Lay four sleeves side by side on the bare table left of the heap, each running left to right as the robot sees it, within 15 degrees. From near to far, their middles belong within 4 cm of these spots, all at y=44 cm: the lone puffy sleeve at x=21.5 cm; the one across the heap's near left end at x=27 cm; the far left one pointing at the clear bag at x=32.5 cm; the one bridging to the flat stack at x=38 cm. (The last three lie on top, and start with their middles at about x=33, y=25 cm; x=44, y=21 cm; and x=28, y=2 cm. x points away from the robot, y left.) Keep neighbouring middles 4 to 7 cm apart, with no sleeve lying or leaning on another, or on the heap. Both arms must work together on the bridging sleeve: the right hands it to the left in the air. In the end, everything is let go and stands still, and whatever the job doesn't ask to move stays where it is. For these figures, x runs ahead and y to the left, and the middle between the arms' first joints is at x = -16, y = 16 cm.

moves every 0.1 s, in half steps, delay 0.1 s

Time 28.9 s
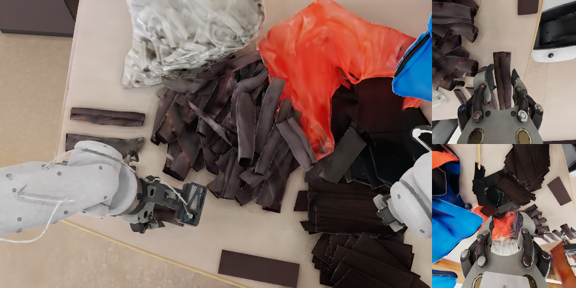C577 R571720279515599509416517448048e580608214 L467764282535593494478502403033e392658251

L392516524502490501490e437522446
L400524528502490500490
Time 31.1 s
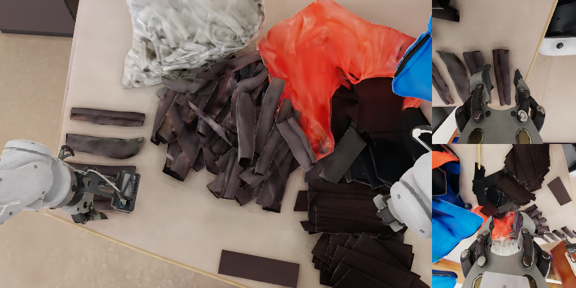C577 R571720279515599509416517448048e580608214 L442774286535594497484502401046e382663242

L457432509
L449430509
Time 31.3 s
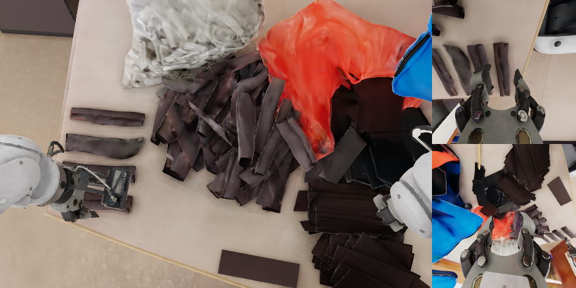C577 R571720279515599509416517448048e580608214 L438767287535594496484502401046e379661238

L441434511
L443438511
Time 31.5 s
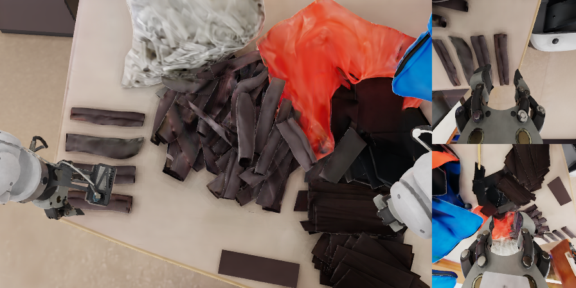C577 R571720279515599509416517448048e580608214 L430759288534594496484502401046e374658232

L457454509
L473468509
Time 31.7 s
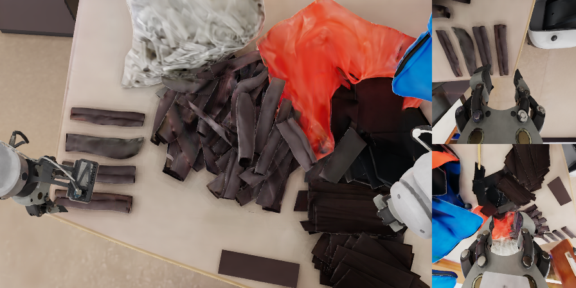C577 R571720279515599509416517448048e580608214 L427756288535594497484502401046e373658230

L487482507
L498492507
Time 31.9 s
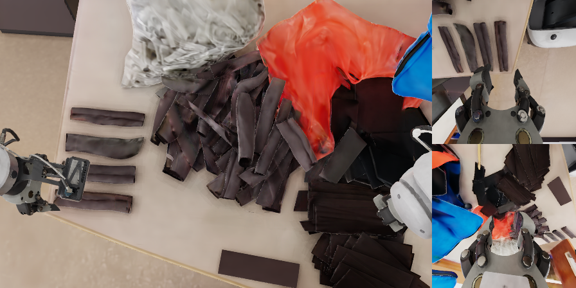C577 R571720279515599509416517448048e580608214 L425754288535594497485503401046e372657229

L501496504
L500496502
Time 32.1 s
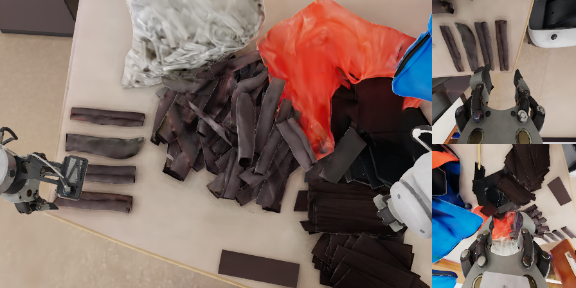C577 R571720279515599509416517448048e580608214 L425754289535594497485503401046e372657229

L500496502
L501496504e503492503
Le503492503
hold
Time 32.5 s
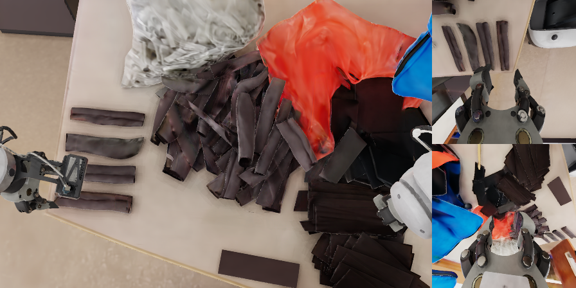C577 R571720279515599509416517448048e580608214 L426754289535594498485503401046e372656229

hold
hold
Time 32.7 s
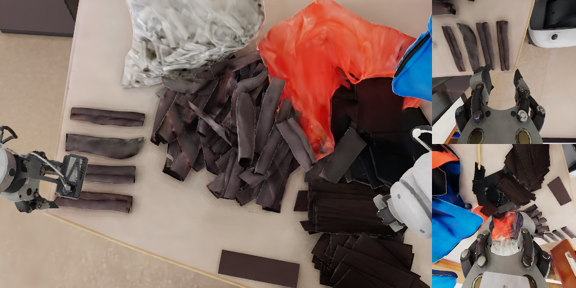C577 R571720279515599509416517448048e580608214 L425754289535594497485503401046e373656229

hold
hold
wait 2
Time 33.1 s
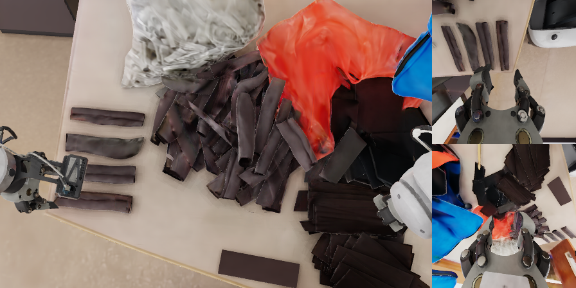C577 R571720279515599509416517448048e580608214 L425754289535594497485503401046e373656229

hold
hold
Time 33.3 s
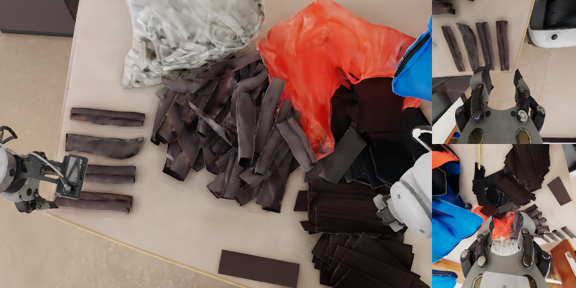C577 R571720279515599509416517448048e580608214 L426754289535594497485503401046e373656229

hold
hold
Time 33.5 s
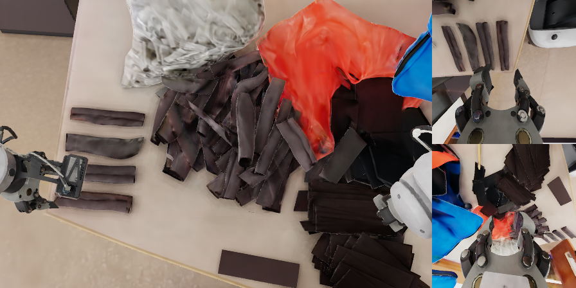C577 R571720279515599509416517448048e580608214 L426754289535594497485503401046e373656229

hold
hold
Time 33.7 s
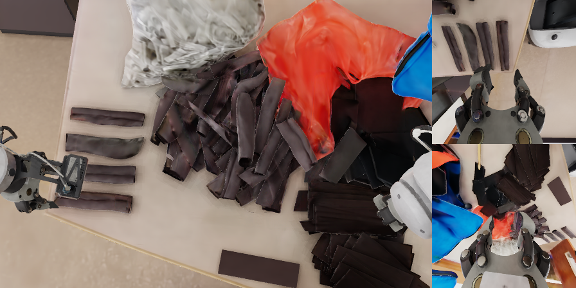C577 R571720279515599509416517448048e580608214 L426754289535594497485503401046e373656229

done
